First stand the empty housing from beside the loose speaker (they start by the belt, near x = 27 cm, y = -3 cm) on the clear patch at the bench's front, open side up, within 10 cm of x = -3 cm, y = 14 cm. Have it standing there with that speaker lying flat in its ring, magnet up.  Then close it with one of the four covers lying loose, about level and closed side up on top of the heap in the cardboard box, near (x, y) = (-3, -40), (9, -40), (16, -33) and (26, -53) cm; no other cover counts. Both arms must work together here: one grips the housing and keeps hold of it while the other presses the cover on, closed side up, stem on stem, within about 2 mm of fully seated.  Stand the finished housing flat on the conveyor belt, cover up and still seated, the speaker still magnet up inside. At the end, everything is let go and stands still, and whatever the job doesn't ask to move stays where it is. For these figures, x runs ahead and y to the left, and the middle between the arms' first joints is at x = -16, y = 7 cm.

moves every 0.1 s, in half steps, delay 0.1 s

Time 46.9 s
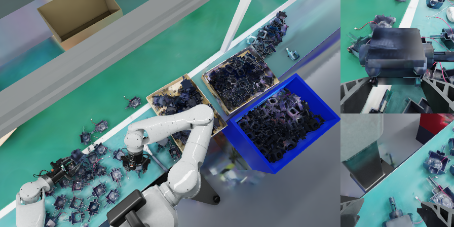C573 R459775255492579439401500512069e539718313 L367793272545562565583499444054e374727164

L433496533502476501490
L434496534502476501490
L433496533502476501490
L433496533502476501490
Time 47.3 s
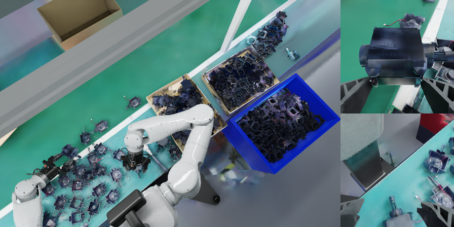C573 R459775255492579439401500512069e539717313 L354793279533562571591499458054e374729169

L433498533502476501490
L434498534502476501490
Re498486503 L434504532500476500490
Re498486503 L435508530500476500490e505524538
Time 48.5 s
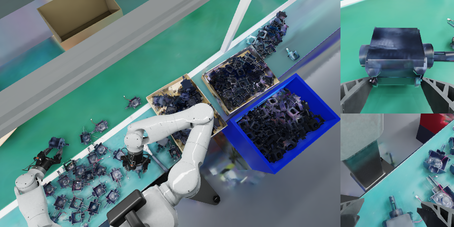C573 R459775255492579439401500512069e539715313 L331806290509561578599500488054e376738184

L498518499
Re498488503 L498516499
Re498488503 L500514497
L501512498
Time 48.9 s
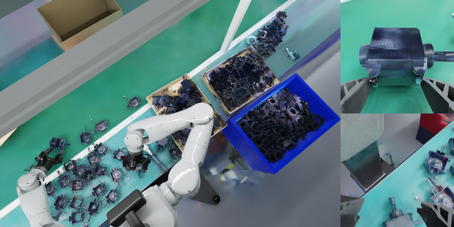C573 R459775255492579439401500512069e539714313 L331808290509561578599500489054e377739185

L500510497
L500512500
L498512499
L500508500
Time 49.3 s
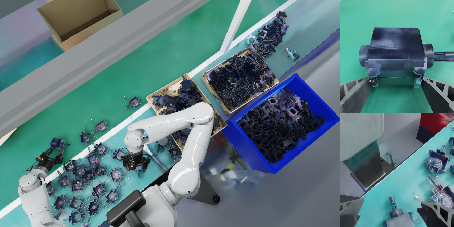C573 R459775255492579439401500512069e539714313 L331810290509561578599500489054e377740186

L501504498
L501504498
L500504497
L500504497
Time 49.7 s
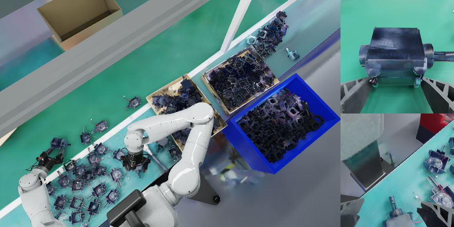C573 R459775255492579439401500512069e539714314 L331810290509561579599501488054e377740186

L500504497
L500504497
L500504497
L500504497
L500504497
L500504497
L500504497498498499517
L500504497498498499517
L500502497500498500514
L498494503
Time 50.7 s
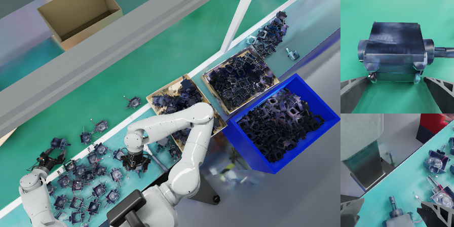C573 R459775255492579439401500512069e539714314 L331812289508562578599500489070e377740186

L500494503
L499494504
L499496502
hold
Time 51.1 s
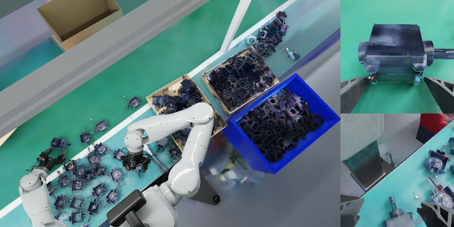C573 R459775255492579439401500512069e539714314 L331811290508562578599500489070e377740185

hold
L497478483
L495458465
L492436448
L498426440
L498436447
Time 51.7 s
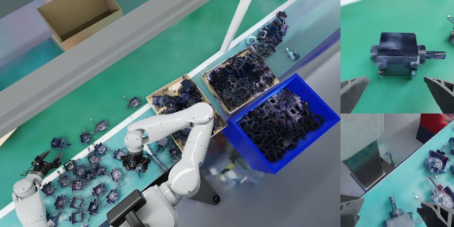C573 R459775255492579439401500512069e539714314 L329799280508562578600500490070e375735174

L499452460
L504478481
L502492494
L506502499
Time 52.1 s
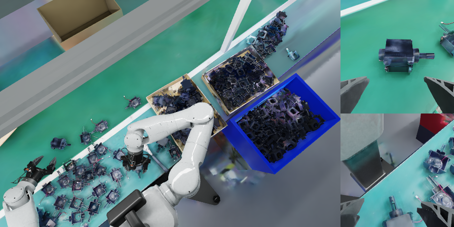C573 R459775255492579439401500512069e539714314 L329793275508561579599501490070e375731166

hold
hold
hold
hold
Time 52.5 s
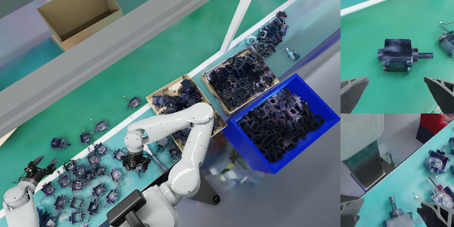C573 R459775255492579439401500512069e539714314 L329793275508562578599500490070e375731166

hold
hold
hold
hold
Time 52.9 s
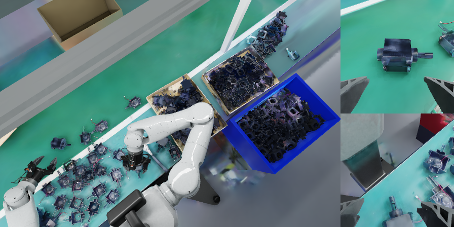C573 R459775255492579439401500512069e539714314 L329793275508562578599500490070e375731166

hold
hold
hold
hold
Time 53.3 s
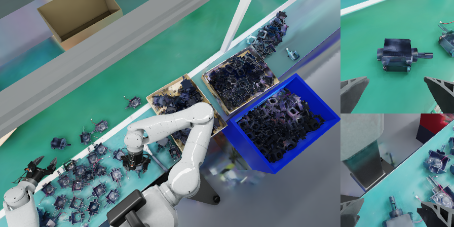C573 R459775255492579439401500512069e539714314 L329793275508562578599500490070e375731166

done
